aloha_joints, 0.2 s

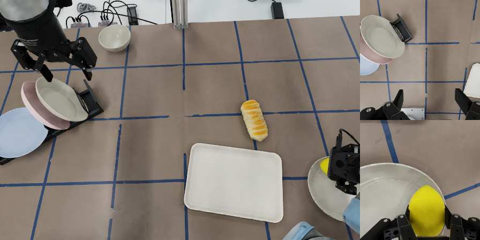R joints 44 -96 156 -164 -81 -121, 338 -477 33, 27 -7 -96, 93 -24 28, 56. L joints -89 -93 -84 -99 91 0, 491 253 349, -11 2 -99, 0 -100 -2, 88. Camera 173 -15 785, 42 3 -91, -2 -100 -4
[-1.553, -1.628, -1.468, -1.728, 1.586, 0.002, 1.00, 0.771, -1.681, 2.728, -2.867, -1.415, -2.108, 0.64]

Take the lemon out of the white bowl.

[-1.553, -1.628, -1.468, -1.728, 1.586, 0.002, 1.00, 0.778, -1.793, 2.689, -2.719, -1.420, -2.091, 0.19]
